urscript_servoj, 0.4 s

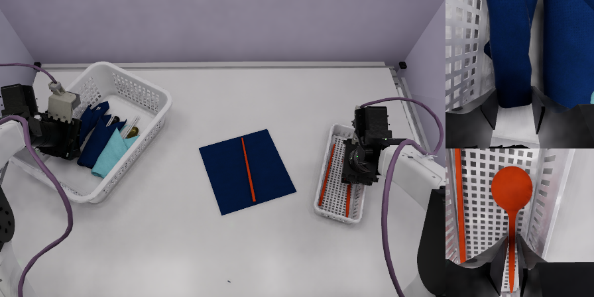R joints -3 104 63 -26 8 9, 370 -337 24, 38 -17 -91, -23 -97 8, 11. L joints 12 121 85 -26 17 28, 472 384 20, 50 -18 -85, -33 -95 0, 39. Camera 6 0 813, 50 -2 -87, -2 -100 1
servoj([-0.0522, 1.8075, 1.0935, -0.4472, 0.1460, 0.1514]) # right
rq_move(222) # right
servoj([0.2171, 2.1062, 1.4870, -0.4479, 0.2955, 0.4950]) # left
rq_move(138) # left

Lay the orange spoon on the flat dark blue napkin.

servoj([0.0003, 1.7574, 1.2384, -0.6600, 0.1660, 0.1788]) # right
rq_move(255) # right
servoj([0.2166, 2.1015, 1.4832, -0.4651, 0.2834, 0.4997]) # left
rq_move(255) # left
